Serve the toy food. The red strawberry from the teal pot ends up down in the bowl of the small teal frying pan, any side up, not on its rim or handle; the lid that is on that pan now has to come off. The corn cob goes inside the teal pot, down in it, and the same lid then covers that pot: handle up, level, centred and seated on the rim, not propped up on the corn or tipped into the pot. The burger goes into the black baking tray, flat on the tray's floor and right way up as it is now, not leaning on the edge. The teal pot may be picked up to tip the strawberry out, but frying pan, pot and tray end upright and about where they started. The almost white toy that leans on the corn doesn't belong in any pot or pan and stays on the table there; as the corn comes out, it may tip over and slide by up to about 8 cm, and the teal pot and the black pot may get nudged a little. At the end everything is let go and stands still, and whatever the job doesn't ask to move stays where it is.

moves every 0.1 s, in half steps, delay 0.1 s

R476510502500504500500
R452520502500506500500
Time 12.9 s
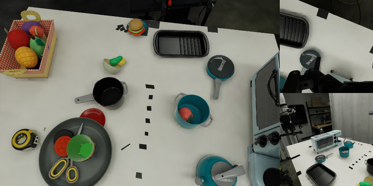C564 R606589408503600495597498525089e558491518

R410534503500512500500
R373544505500516500500
R343552507498520502500
R329558510498520502500
R325560513496520502500
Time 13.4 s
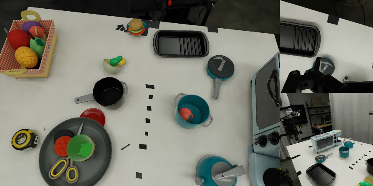C564 R589597409503600498599497514089e558491519

R325560513496520502500
R324560515496520502500
R325560513498520502500
R327562513498520502500
R327564511500520502500
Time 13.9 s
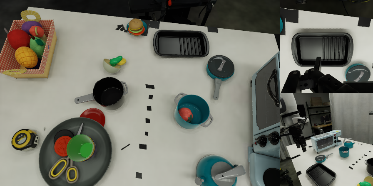C564 R556609411503600498600497498089e559492520

R327568509502520502500
R327570507502520502500
R325574507504520504500
R323574505504522504500
R327578501506524504500
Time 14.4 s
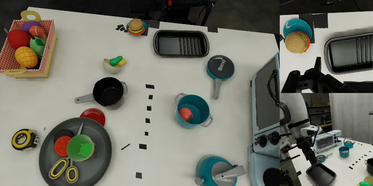C564 R526621414502600497598497482089e558489508

R330582500506526502500
R354586499508524503500
R378588497506522502500
R418576494506518502500
R448564492504514502500
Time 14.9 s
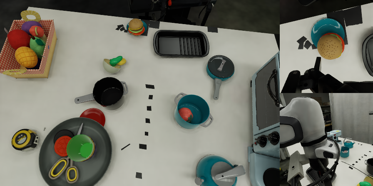C564 R500635416500600499594499466089e550489486

R471540492502508500500
R481518491
R487504491
R489496491
R491496491
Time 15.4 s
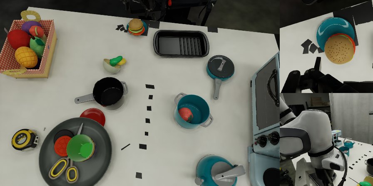C564 R496642415500600501592501461089e546491476

R492496493
R492496493
R492496493
R492496493
R492496493
R492498495
R494498496
R496500498
R496500500
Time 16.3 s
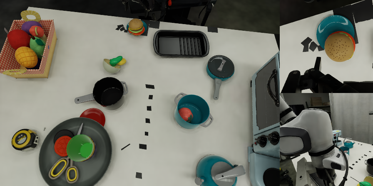C564 R496641415500600500592500461089e546491476

R496500500
hold
R496500500
hold
hold
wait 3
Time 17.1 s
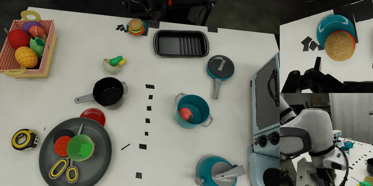C564 R496641414500600500592500461089e546491475

hold
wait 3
R500514498
R498530498
R498554498
R496572498
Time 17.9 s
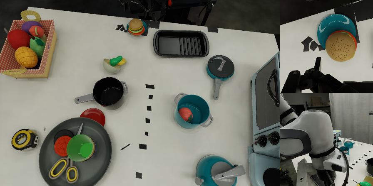C564 R495643414500600499592499461089e545492473

R496582498
R492586495
R492572495
R492556493
R494540494
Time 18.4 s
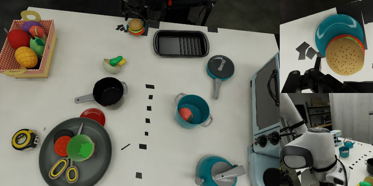C564 R495656415500600500592500461089e541497461

R494528494
R496516494500498500460
R498506496500500500460
R500502496498500500460
R502498496498500500460
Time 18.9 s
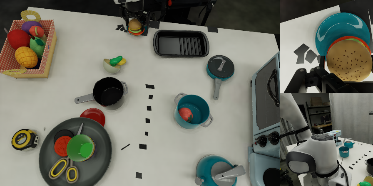C564 R494661414500600501592500461073e538501455

R502498498498500500460
R502500498500500500460
R502500498500500500460
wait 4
R504484498
R504468500
R508444501
R514420501500502500490
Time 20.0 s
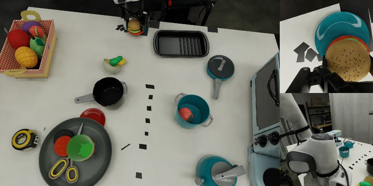C564 R493661414500600500592500461068e539500456

R541408493500506500490
R567404485500510498490
R598426477500512498490
R614450470500512498490
R621470469500512498490
